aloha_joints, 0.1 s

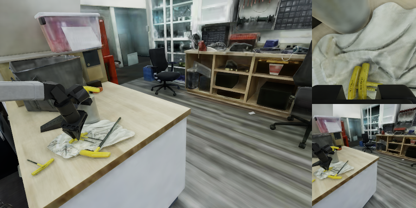R joints -11 143 126 -57 -16 -25, 509 -65 36, 31 23 -92, 30 -94 -13, 13. Camera 186 -645 442, 80 41 -44, 43 -90 -7
[-0.187, 2.504, 2.200, -0.992, -0.287, -0.432, 0.18]

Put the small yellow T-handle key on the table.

[-0.187, 2.466, 2.205, -0.993, -0.287, -0.432, 0.00]
